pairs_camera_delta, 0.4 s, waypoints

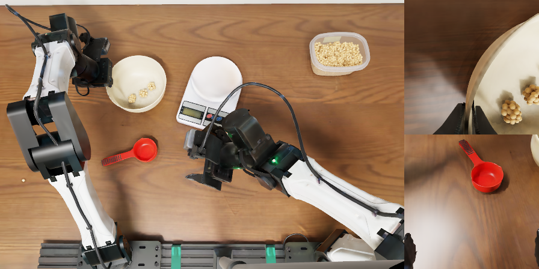R -16 55 784, -74 9 66, 17 -94 31, 89. L -261 -149 939, 27 13 95, 96 -1 -27, 4. Camera 905, -1 -32 -95

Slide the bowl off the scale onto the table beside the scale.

R: position x=+0 y=+0 z=+0 rotation rx=+0.0 ry=-0.1 rz=+0.0 grip=+1 | L: position x=+0 y=+0 z=+0 rotation rx=+0.0 ry=-0.1 rz=+0.0 grip=+40
